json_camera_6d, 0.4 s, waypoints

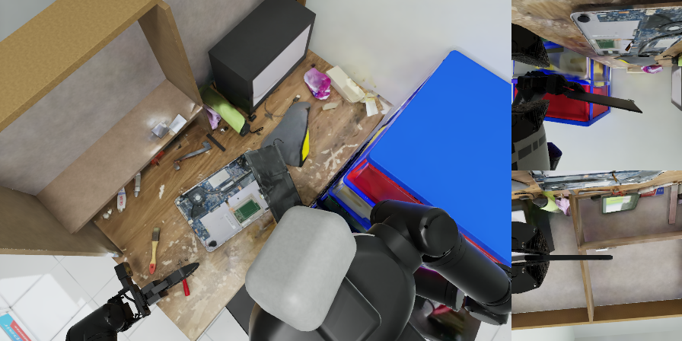R 129 109 937, -75 -66 -6, 25 -20 -95, 6. L -186 291 921, 83 -53 16, 0 -29 -96, 43. Camera 1092, 0 -29 -96
{"right": {"position": [0.129, 0.109, 0.937], "rotation": [-0.613, 0.724, -0.315, 0.252, -0.199, -0.947], "gripper": 0.006}, "left": {"position": [-0.186, 0.291, 0.921], "rotation": [-0.555, -0.797, 0.238, 0.003, -0.288, -0.958], "gripper": 0.043}}

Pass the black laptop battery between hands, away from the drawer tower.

{"right": {"position": [0.105, 0.204, 0.925], "rotation": [-0.266, 0.919, -0.291, 0.109, -0.271, -0.956], "gripper": 0.000}, "left": {"position": [-0.186, 0.291, 0.920], "rotation": [-0.555, -0.797, 0.238, 0.003, -0.288, -0.958], "gripper": 0.042}}
